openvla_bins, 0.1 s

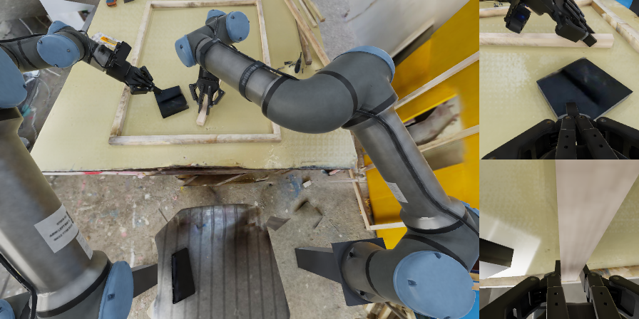R -134 -183 760, -20 94 29, 97 23 -8, 25. L -315 -265 779, 74 36 57, -11 90 -43, 0. Camera 648, 5 -38 -93

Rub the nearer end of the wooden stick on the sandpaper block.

128 129 129 128 128 128 1 128 128 128 128 128 128 0
